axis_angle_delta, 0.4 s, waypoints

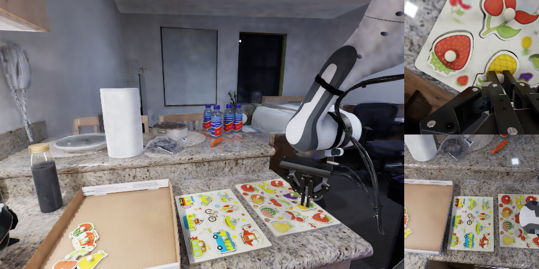R 383 -157 25, -1 -3 -100, 93 38 -2, 12. Camera 10 421 413, 87 -43 -25, -44 -90 0

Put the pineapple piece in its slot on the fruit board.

position: -0.2 0.0 -0.5; rotation: -0.13 -0.53 0.84 0.2; gripper: 0.0
